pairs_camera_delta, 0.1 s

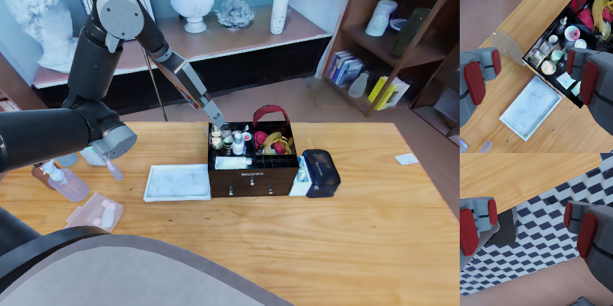R 542 293 412, 1 63 77, 87 37 -32, 106. L -71 -132 734, 31 35 88, 64 61 -47, 106. Base. Head 27 52. Camera 790, -1 -62 -79

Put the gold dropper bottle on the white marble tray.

R: position x=+0 y=+0 z=+0 rotation rx=+0.1 ry=-0.1 rz=+0.0 grip=-1 | L: position x=+2 y=+1 z=+3 rotation rx=+0.5 ry=-0.1 rz=+0.0 grip=-42 | base forward=+0 left=+0 turn_left=+0.0 | head pan=-0.1 tilt=-0.1
